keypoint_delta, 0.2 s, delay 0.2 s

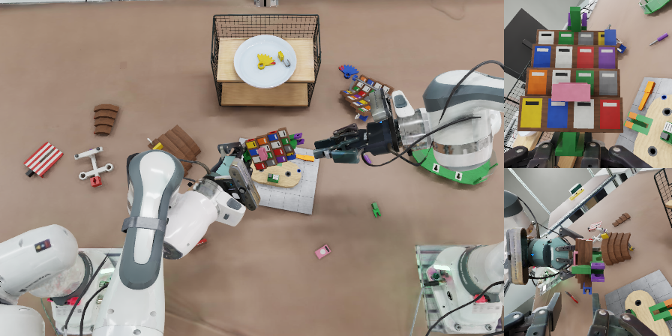R 137 778 310, -91 41 -2, 23 56 79, 35. L -33 843 338, 46 44 77, 36 70 -61, 22. Camera 1065, -3 95 32, 100 3 0

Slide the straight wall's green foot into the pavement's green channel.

R471527496498497499501503505 L500500500492484514508516486
